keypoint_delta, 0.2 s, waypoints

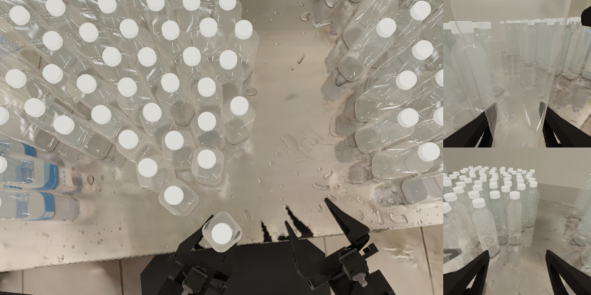R 131 667 6, -47 22 85, 87 -2 49, 66. L 2 756 -13, 51 8 86, 86 1 -51, 49. Camera 872, 0 99 16, 100 0 0

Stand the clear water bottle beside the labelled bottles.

R485515506552504544560507500 L463503469464500528477502502
